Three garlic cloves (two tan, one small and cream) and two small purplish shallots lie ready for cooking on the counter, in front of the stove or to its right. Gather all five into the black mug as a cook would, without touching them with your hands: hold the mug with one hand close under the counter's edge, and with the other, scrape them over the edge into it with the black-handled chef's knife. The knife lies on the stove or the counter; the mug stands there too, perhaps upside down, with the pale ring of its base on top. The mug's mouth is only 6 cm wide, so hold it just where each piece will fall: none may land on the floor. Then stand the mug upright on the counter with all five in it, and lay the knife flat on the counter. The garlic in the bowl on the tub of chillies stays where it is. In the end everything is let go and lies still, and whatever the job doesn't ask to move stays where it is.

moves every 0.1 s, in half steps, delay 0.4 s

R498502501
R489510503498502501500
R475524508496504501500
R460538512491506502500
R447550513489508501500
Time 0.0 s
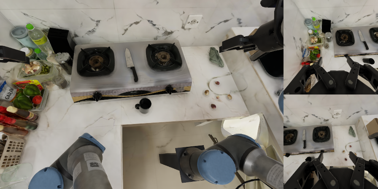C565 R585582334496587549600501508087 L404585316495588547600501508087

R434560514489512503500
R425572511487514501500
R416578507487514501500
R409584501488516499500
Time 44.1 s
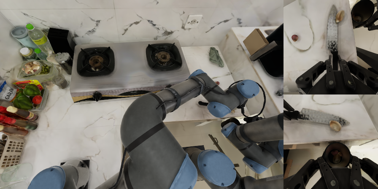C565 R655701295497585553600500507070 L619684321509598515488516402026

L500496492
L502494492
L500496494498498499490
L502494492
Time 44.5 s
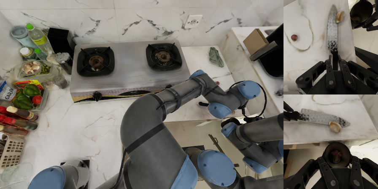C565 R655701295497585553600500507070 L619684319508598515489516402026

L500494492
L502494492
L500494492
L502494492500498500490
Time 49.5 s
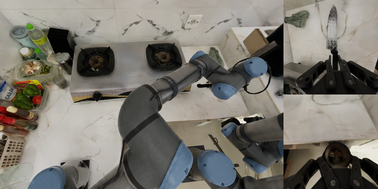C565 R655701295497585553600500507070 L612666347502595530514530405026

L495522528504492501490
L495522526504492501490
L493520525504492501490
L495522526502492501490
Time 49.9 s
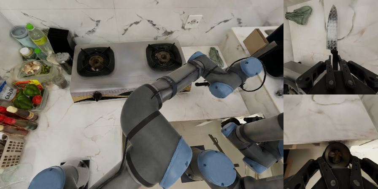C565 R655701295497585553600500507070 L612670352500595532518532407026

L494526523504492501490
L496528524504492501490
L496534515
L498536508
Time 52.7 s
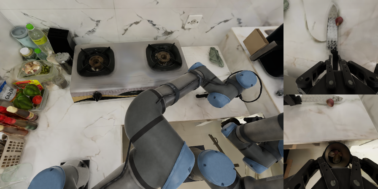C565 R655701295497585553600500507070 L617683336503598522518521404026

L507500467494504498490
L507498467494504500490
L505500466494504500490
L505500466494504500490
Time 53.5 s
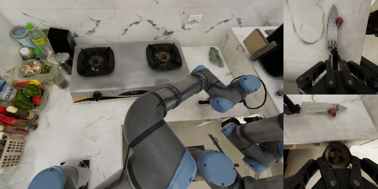C565 R655701295497585553600500507070 L619683325504599515514514402026

L504500478496502499490
L503500480496502499490
L503500482
L502500484496502499490
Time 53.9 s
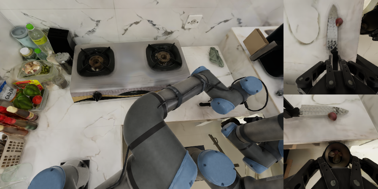C565 R655701295497585553600500507070 L620683321505599512512512401026

L502500484
L502498486496502499490
L501498488
L503498488
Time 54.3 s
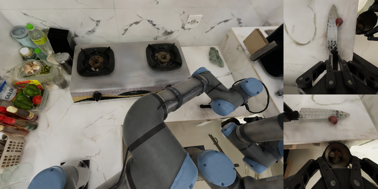C565 R655701295497585553600500507070 L620683318506599510511510401026

L503498488498502499490
L501498488
L500500492
L500500492
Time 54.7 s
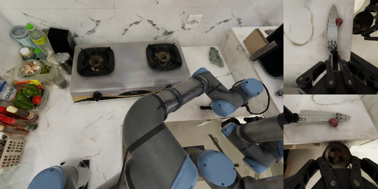C565 R655701295497585553600500507070 L620683316506599509510508401026

L502500494
L502498492498500499490
L502498492
L502498492
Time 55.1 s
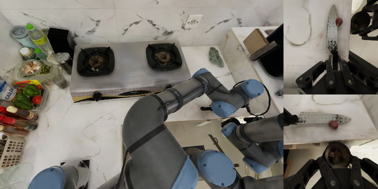C565 R655701295497585553600500507070 L620683314506599508510507401026

L502498494498502499490
L502498492
L500500492
L500498494
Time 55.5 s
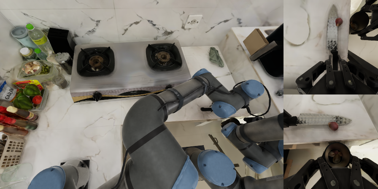C565 R655701295497585553600500507070 L621683313506600507509507401026

L500500494
L502498494
L502500494
L501498496
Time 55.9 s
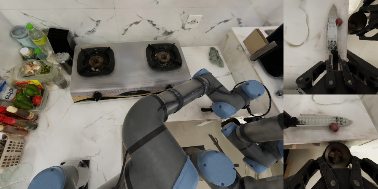C565 R655701295497585553600500507070 L621683312507600506508506401026

hold
hold
hold
hold
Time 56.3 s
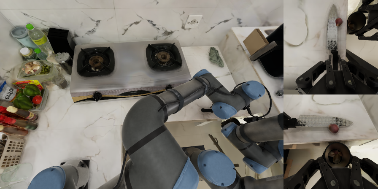C565 R655701295497585553600500507070 L621683311507600506508506401026

L503500488498500499490
L503500480
L505500472
L503500474498502501490
L505500474
L503500474
L505498472
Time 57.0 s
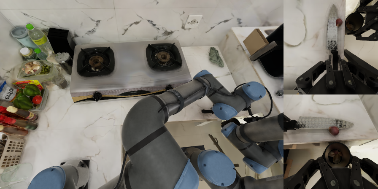C565 R655701295497585553600500507070 L621683309507600505509505400026

L503500472
L504500478498506499490
L502500484498512499490
L502498492500512500490
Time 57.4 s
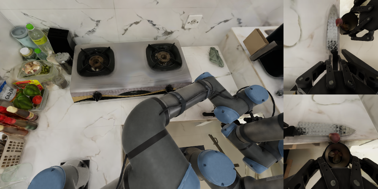C565 R655701295497585553600500507070 L622683304506600504508504400026

L501494498
L492486514500498500490
L484476529500494500490
L479470540501492498490
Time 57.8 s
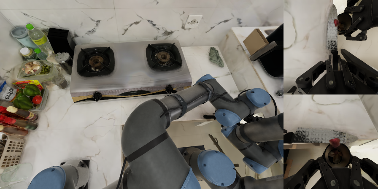C565 R655701295497585553600500507070 L622683301507600503504503400026

L480470538500492500490
L487482526
L495490511
hold
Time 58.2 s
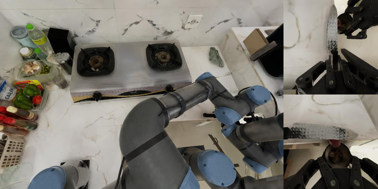C565 R655701295497585553600500507070 L621680303507600504504503400026

hold
hold
L495510503500502500490
L493520504498506499490
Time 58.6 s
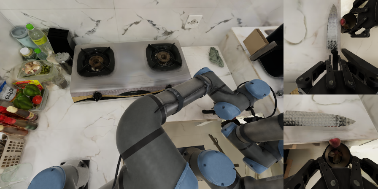C565 R655701295497585553600500507070 L619677307507600504507503400026

L491528504498508499490
L491528502498508499490
L494528492
L498526485498506499490
L502516478498506499490
L502512476499510502490
L503504480499512502490
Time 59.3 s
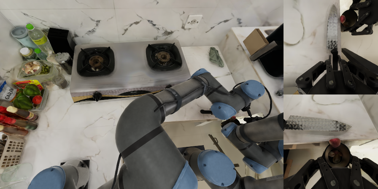C565 R655701295497585553600500507070 L617681307507600503503502400026

L502500484500516500490
L502500492500510500490
L501498496
L494486509500496500490
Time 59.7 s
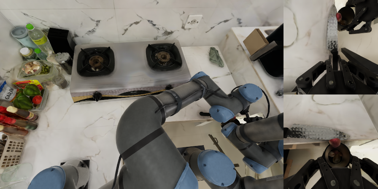C565 R655701295497585553600500507070 L618683304507600502499502400026

L484480521500490500490
L478472529500486500490
L480472530500486500490
L487484519500492500490
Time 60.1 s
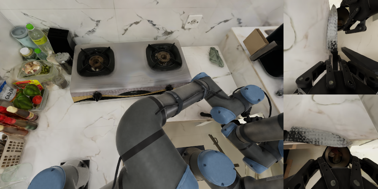C565 R655701295497585553600500507070 L618683303507600501493502400026

L494492509
hold
hold
hold
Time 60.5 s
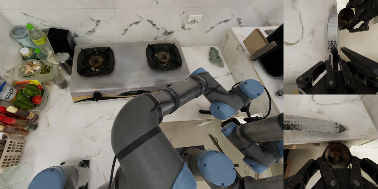C565 R655701295497585553600500507070 L615678307507600502501502400026

hold
R500466500 L474482506501496498490
R500432500 L447464511499494496490
R500392500502500501490 L419442518498490491490
R500384500 L412434520499490489490
R502384501504500499490 L414436521501490490490
R501396502 L423442519500492492490
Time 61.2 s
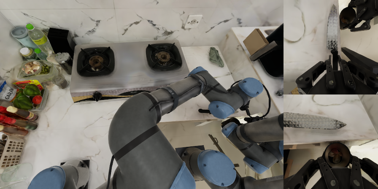C565 R655698295497585553600500507070 L612676308508600502503502400026

R499438512504498499490 L451476512499496496490
R498470524 L474504506
R496496532 L491526502
R497492534 L489532501500498500490
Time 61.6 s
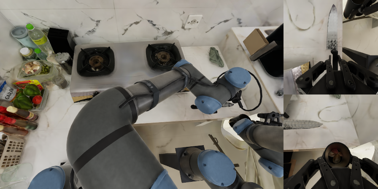C565 R655678295496584554600500506070 L597665311513599502509501400026

R498494532 L489532501
R497494534502498501490 L489532501
R497496534 L489532503498500499490
R497498534 L489532503
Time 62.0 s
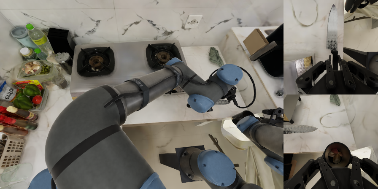C565 R655672299496583555600500507070 L591665313515599502510501401026

R495500534 L491532502499498498490
R496502532502500501490 L491532502
R495502534 L489532501
R498504532504498501490 L489532501
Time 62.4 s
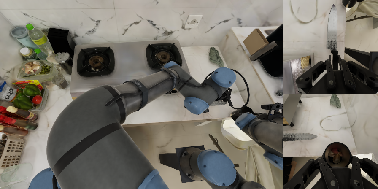C565 R654671305496583556600500508070 L590669313516599502511501401026

R497504534 L489532501
R498504532 L491532502
R495504536 L489532501498498499490
R497504534 L491532502
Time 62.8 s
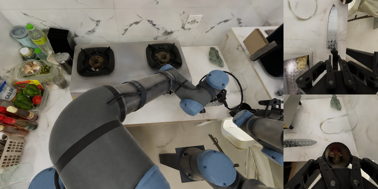C565 R654671310495582556600500508070 L588674313517599502512500401026

R495506534502498499490 L492532500
R498506532 L494532500
R497514526 L496532499
R499518520 L498532501
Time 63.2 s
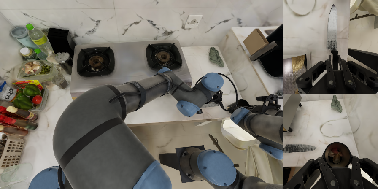C565 R653672316495582557600501509070 L586679314517599502513500401026

R499520512 L500526500
R498518508 L498522499
R499510504 L499512498
R498506499 L499510498
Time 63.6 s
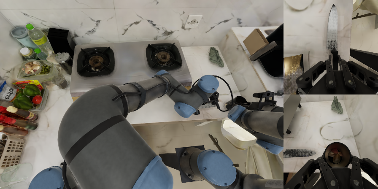C565 R653673321495581558600500510070 L585683314517599502513500401026

R500502500500500500518 L500506500500500500522
R500500500500500500518 L500504500500500500522
R500500500502500501518 L500506500500500500522
R500500500500500500514 L499506498500500500513
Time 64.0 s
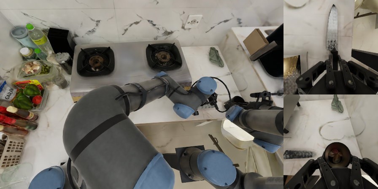C565 R652676322495581558600500510070 L585686314517599502513500401026

L499504498
hold
hold
hold
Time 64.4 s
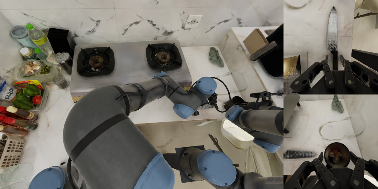C565 R652676322495581559600500510087 L585686314517598502513500401047

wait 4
R501474488 L498474501
R502448476 L496448501
R504418462 L492420500
R505410458 L489410501
R505412458 L489412501
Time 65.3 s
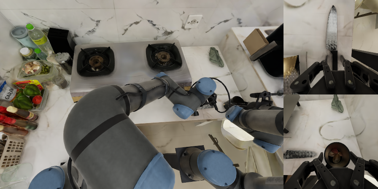C565 R652676322495581558600500510087 L585687314517598502513500401048

R504422462 L489422501
R502454476 L494454500
R503480490 L498480501
hold
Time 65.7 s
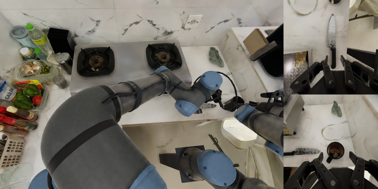C565 R653662316495581558600500510087 L584673313517598502513500401048

hold
hold
hold
hold
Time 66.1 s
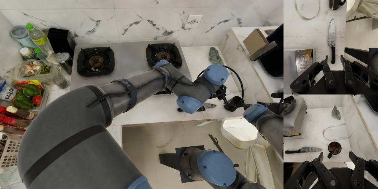C565 R653654312495581558600500510087 L583665314517598503513500401048

hold
hold
hold
hold
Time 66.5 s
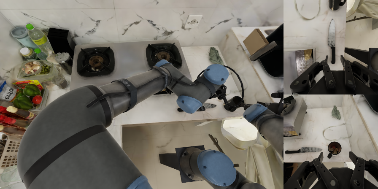C565 R653654312495581558600500510087 L583665314517598503513500401048

hold
hold
hold
hold
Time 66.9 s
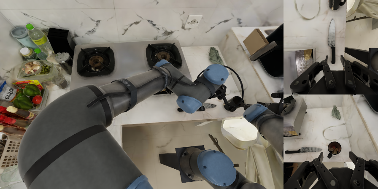C565 R653654312495581558600500510087 L583666314517598502513500401048

hold
